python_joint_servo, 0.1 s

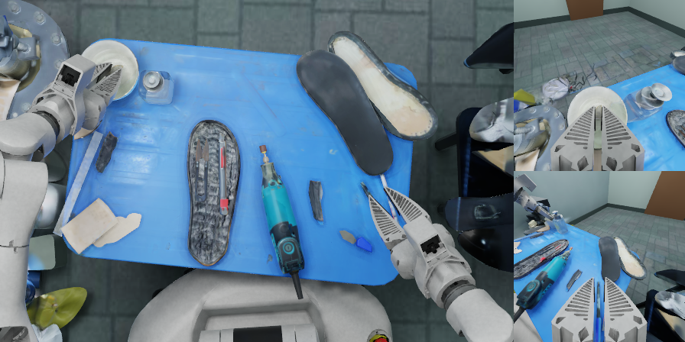R joints -82 -42 22 -143 45 -63 7, 441 -233 99, 64 32 -70, 45 -89 1, 22. L joints 11 33 28 -73 -14 58 -37, 706 239 46, 50 -31 -81, -52 -85 1, 14. Camera 414 -19 1467, 7 0 -100, -6 -100 -1
right.servo_j([-1.433, -0.735, 0.376, -2.501, 0.781, -1.106, 0.122])
right.gripper.move(0.022)
left.servo_j([0.189, 0.582, 0.494, -1.281, -0.243, 1.012, -0.646])
left.gripper.move(0.014)

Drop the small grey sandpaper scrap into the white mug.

right.gripper.move(0.021)
left.servo_j([0.189, 0.570, 0.499, -1.260, -0.235, 0.986, -0.635])
left.gripper.move(0.013)
